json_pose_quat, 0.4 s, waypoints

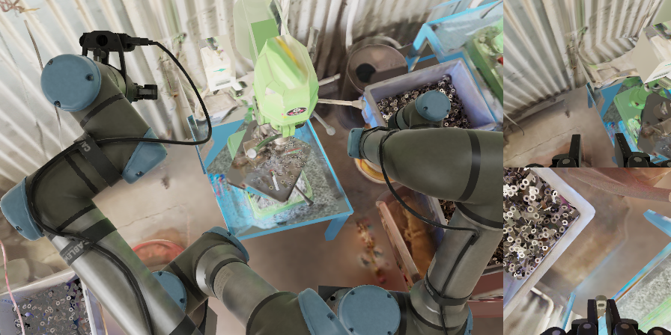R 543 -345 -30, 19 10 -98, -88 45 -12, 11. L 373 281 440, 49 2 -87, 3 -100 0, 33. Camera -92 5 1226, 37 4 -93, 6 -100 -1
{"right": {"position": [0.543, -0.345, -0.030], "rotation": [0.108, -0.523, 0.845, -0.005], "gripper": 0.011}, "left": {"position": [0.373, 0.281, 0.440], "rotation": [0.004, -0.967, -0.015, -0.255], "gripper": 0.033}}

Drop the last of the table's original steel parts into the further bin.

{"right": {"position": [0.639, -0.455, -0.099], "rotation": [0.028, -0.669, 0.743, -0.005], "gripper": 0.000}, "left": {"rotation": [0.004, -0.967, -0.016, -0.255], "gripper": 0.034}}
